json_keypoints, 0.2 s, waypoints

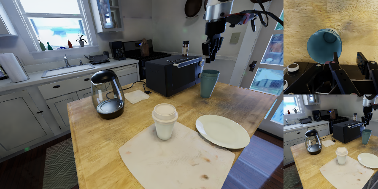R 605 -197 232, -1 -13 -99, 7 99 -13, 38. Camera 376 410 353, 71 -53 -46, -62 -78 -7
{"arm": {"points": [606.6, -182.0, 351.4, 602.9, -225.9, 236.1, 607.0, -168.7, 228.7]}}

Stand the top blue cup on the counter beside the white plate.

{"arm": {"points": [621.9, -199.5, 336.3, 619.2, -245.2, 221.6, 622.4, -187.5, 213.4]}}
